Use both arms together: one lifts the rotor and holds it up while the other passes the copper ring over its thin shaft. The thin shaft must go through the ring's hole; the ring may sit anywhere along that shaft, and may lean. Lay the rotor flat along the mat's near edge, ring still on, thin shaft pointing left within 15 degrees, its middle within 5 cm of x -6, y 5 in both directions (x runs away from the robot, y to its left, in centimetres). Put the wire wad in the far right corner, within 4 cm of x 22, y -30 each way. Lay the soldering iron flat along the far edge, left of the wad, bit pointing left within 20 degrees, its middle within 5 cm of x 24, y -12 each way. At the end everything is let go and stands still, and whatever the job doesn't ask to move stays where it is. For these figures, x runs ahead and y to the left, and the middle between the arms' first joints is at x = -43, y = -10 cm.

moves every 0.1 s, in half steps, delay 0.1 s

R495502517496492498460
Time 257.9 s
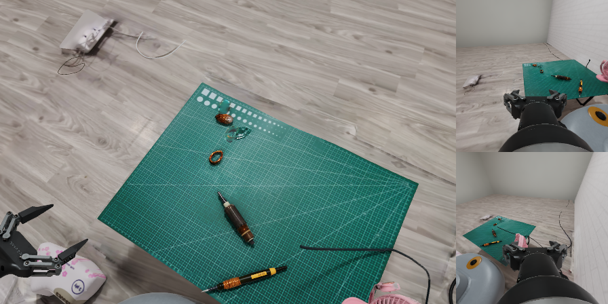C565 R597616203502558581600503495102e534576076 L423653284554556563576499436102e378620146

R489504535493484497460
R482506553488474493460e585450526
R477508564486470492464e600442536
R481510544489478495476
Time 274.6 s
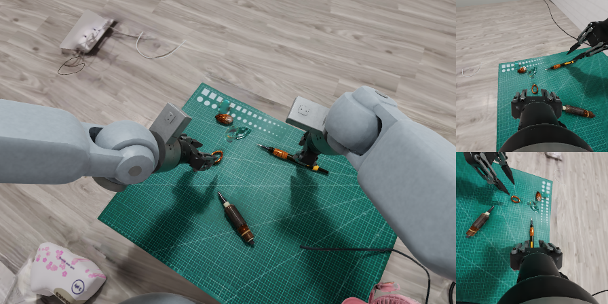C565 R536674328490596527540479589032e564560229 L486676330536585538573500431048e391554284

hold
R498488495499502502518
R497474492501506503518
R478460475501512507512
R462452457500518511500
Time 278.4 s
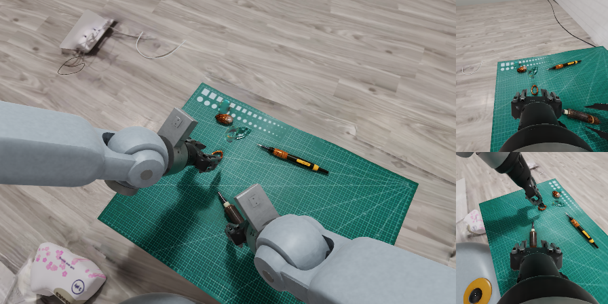C565 R501682290477591534583500556049e570552222 L488682331535585540575500434048e395558286

R496540505 L507538509
R497528503 L506524507
R499512502500500500460 L506510502500500500460
R500506500500500500460 L504502500500500500460
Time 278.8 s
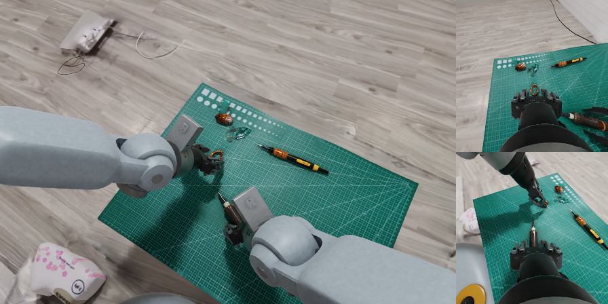C565 R500689291478591534583500556043e568557225 L489689332535585540576500434043e399562287

R500502500500500500462 L503500499500500500463
R501502498500500500471 L501500498500500500476
R501502498500500500471 L502500496500500500476
R501502498500500500471 L502500496500500500476
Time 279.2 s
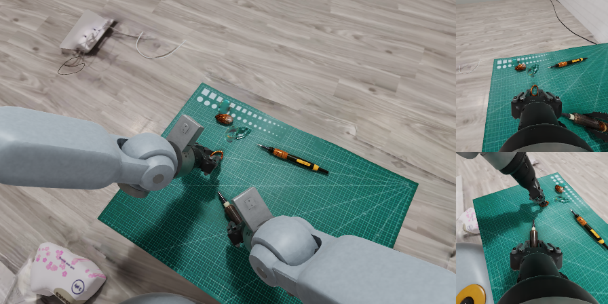C565 R500689291477591534583500556029e568557225 L490689333535585540576500435025e399562287

R501484498 L503484497
R501466498 L501466498
R500436504 L501436503
R497414512e517452477 L503420503
R496438514e512470483 L507444503
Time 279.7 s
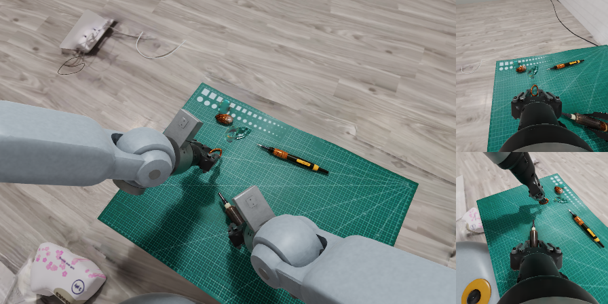C565 R500683289478592533583500556029e569553223 L489681332534585540576501435025e397558287

R495470511 L506478502
R497492503
R498492504
R499492506
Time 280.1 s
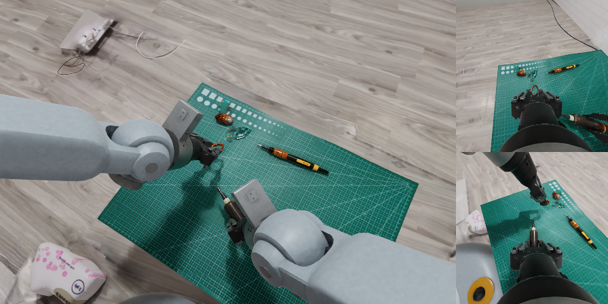C565 R500678290478592533583500556029e571550222 L490677332535585540576500434025e395555286

R499492506
R498494506
R498496504
hold
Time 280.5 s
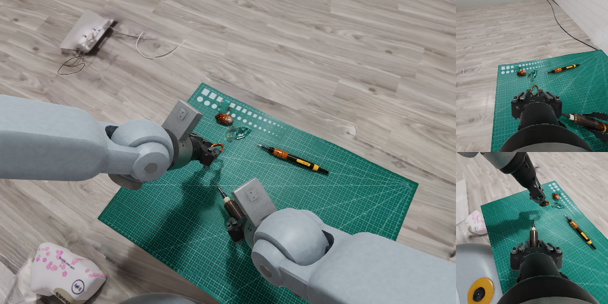C565 R500677291478591534583500556029e571550221 L490677332535585540576500434025e395555286

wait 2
R497490503503496503490 L497480497497500492490
R497480503507490505490 L495462496495500482490
R492474508513484510490 L488446493490500472490
R488476508517480512490 L482440486488502467490
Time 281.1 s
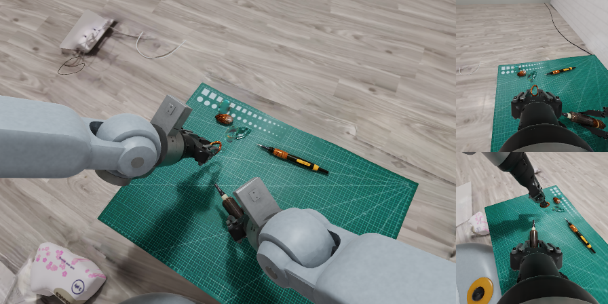C565 R498674292473589536580500560029e572549220 L489672331542583537575491435025e388554283

R486482507514480513490 L472444484489500465490
R483486508513478514490 L471452477487500464490
R486490512513478514490 L466462472485502463490
R489496510513480514490 L464466473486502466490
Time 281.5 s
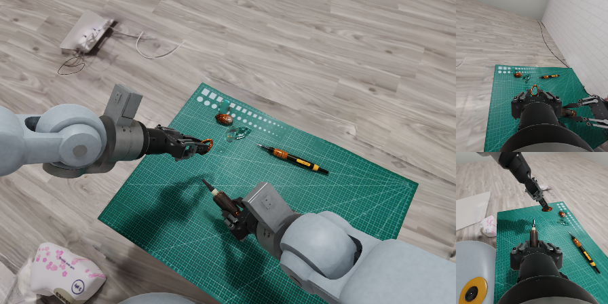C565 R494669294457581540569500573029e576549216 L484661327563572529569466436025e369555274

R486498512513480514490 L461472474486500466490
R486500512511480516490 L462476471486500466490
R484500513510480517490 L459484469484500467490
R486502513510480517490 L460486472486502468490
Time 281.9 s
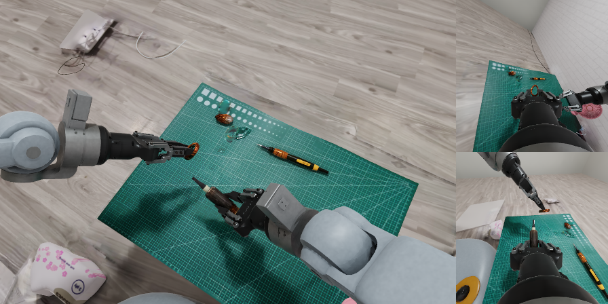C565 R490667297442571539556500583029e578553215 L477654320580556521556443439025e355559263

R494506508507488509490 L472496488493500482490
R496504509506492507490 L476502490493500486490
R487500505505490509490 L483492479491502481490
R487500505503490508490 L474500484491500481490
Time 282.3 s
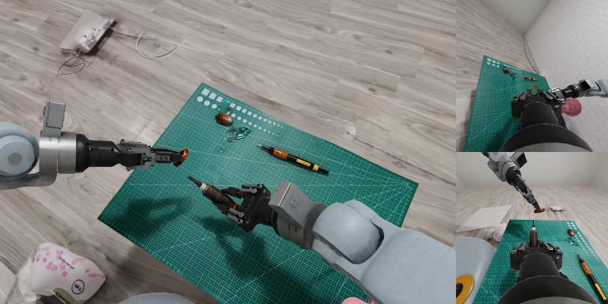C565 R489667298433564537548500588029e578557215 L473651316589543516544430443025e351562259

R491502505502494505490 L481504489494500489490
R494500504502496505490 L489508491495500491490
R493500501502496505490 L498504488496500489490
R493502501 L498510488495500491490
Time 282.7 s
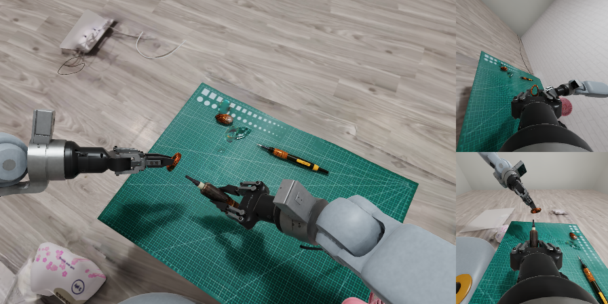C565 R488667299429561535544500590029e577559216 L470650313593534514536424446025e349563257

R493502501501496503490e491496511 L498508488494502493490
R492500499e488494512 L498508490496502494490
L499508491496502494490
R497500501501498503490 L498508490496500494490
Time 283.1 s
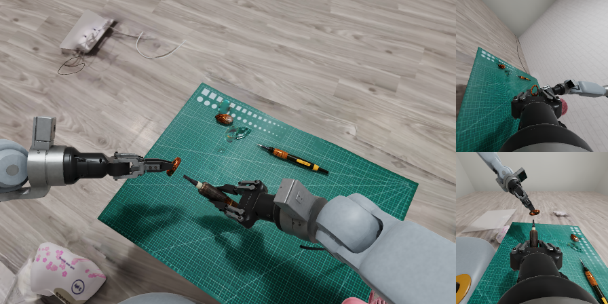C565 R487667299427560534542500591029e576560218 L470651310595529512531420448025e350564258

R496500500 L499508493498500495490
L497508497e510494511
R496500498 L498506499e509492510
hold
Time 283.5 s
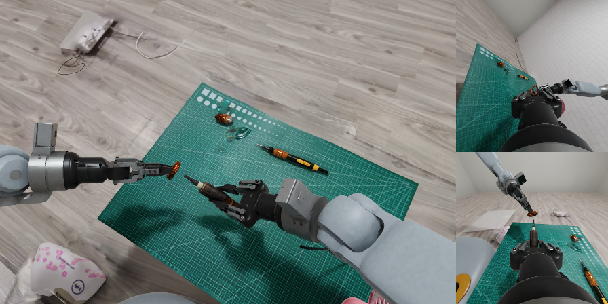C565 R487667300427559534542500591029e576560218 L470652309596527511529418450025e352565260

hold
hold
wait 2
L509504499
L516508498
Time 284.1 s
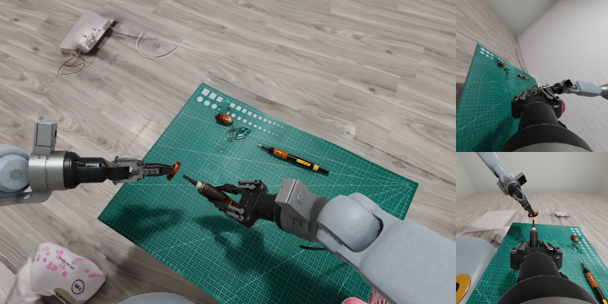C565 R486666300426559534541500591029e576560218 L470652309596527511529419449025e352564261

L525520487
L529524484
L530522480
L520514485e523494523
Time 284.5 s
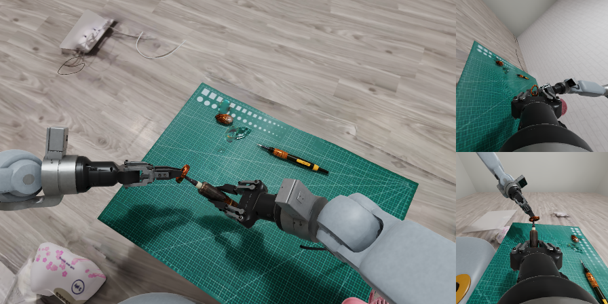C565 R486666299426559533541500591029e576560218 L475655308596527512529419449025e356565264

L516510487e524492521
L514510488
L516510489
L513510490
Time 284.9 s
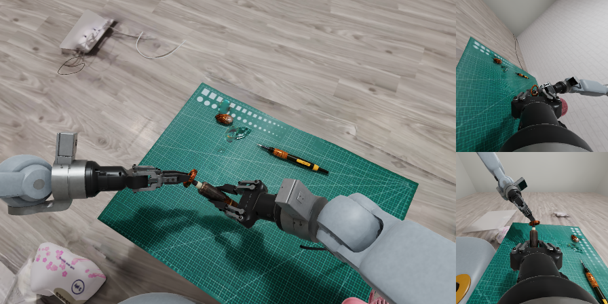C565 R486666299426559533541500591029e576560218 L479657307596527512529419449025e360565268

L511510490
L510508491e518494514
L511508490e520492515
L509506489
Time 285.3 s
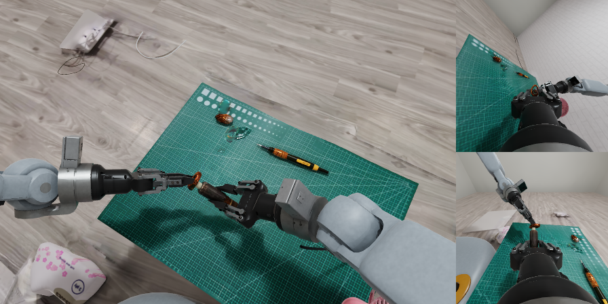C565 R486666299426559533541500591029e576560218 L481658306596527512529419449025e362565270

L505502493
L503502497
L502502496
L502502496
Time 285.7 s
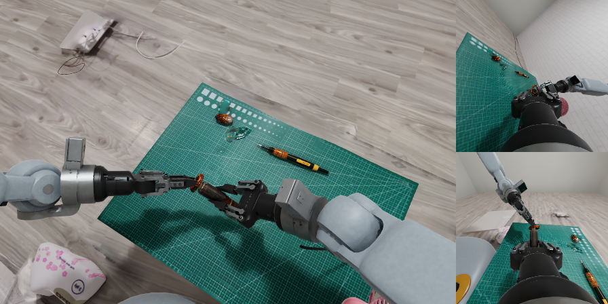C565 R486666299426559533541500591029e576560218 L482659305596527511529419449025e363564271

hold
hold
L500502496
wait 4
L500500500500500500525
L500500500500500500525
L500500500500500500522
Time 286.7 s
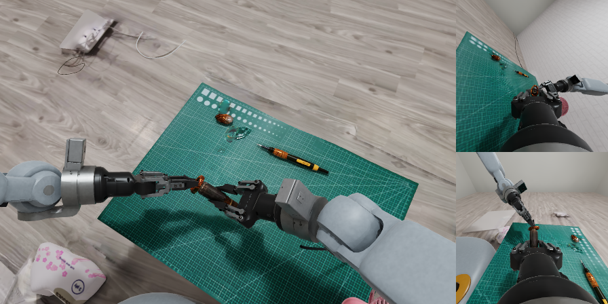C565 R486667299426559533541500591029e576560218 L482659304596527511529419450034e363564271

L500500500500500500508
hold
hold
hold
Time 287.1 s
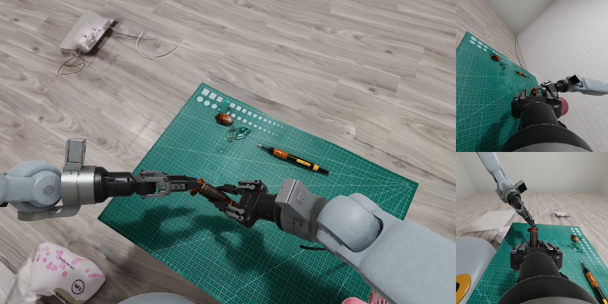C565 R486667299426559533541500591029e576560218 L482659304596527511529419450049e363564270

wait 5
L481488509
L464478517
L456470527
L456470527
R488502488497500492490 L476482540512502507500
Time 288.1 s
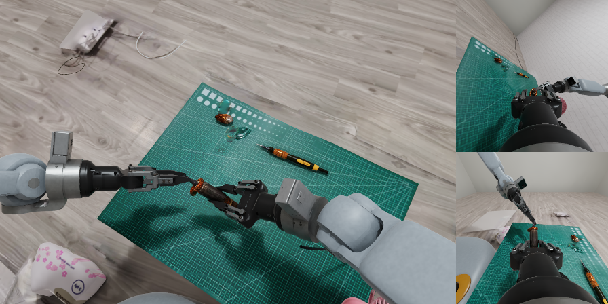C565 R486667299426559533541500591029e575559218 L475655307596527511528418450049e359562267

R475504476493500486490e483464514 L499494554520506515500
R455502459490498478490 L514496563524510521500
R450506448488498471490 L515498567527510523500
R460500461493496482490 L510494548519506512500
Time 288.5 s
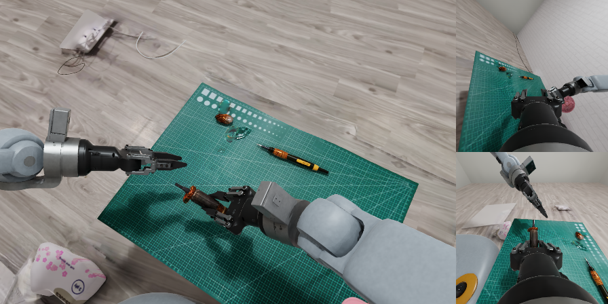C565 R482669294435569531543500590029e572554221 L474655316593537510535429438049e360559268

R462506462492496483490e484488513 L508498547516508513500
R465518461489500476490e477496518 L509504556522512520500
R457508464494498484490 L511496550518508514500
R456516466494496484490 L510500548516508513500
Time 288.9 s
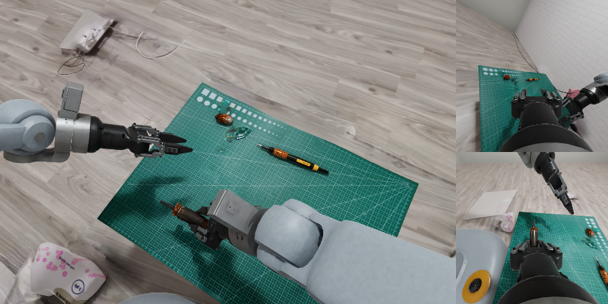C565 R474672286446580525542500591029e567550225 L477655325589545509537442427049e367555272

R467534466491500476490 L508510551520512519500
R463526469493498482490e475526522 L510500548518510514500
R473538477494496484490e482544521 L510504552517512516500
R481558483492500483490 L513512560522516520500
